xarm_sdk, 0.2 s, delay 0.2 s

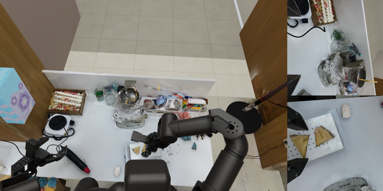R 294 2 166, 4 28 -96, 99 -15 0, 61. L 265 440 315, 76 -30 -58, -37 -93 0, 108. Camera -6 7 1316, 49 2 -87, 6 -100 1
right.set_servo_cartesian([294.2, 1.9, 165.5, -179.9, -16.5, 81.1])
right.set_gripper_position(478)
left.set_servo_cartesian([265.2, 440.4, 315.0, -179.9, -54.6, -21.5])
left.set_gripper_position(850)

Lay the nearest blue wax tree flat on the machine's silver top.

right.set_servo_cartesian([296.0, 3.3, 168.8, -180.0, -16.6, 81.1])
right.set_gripper_position(536)
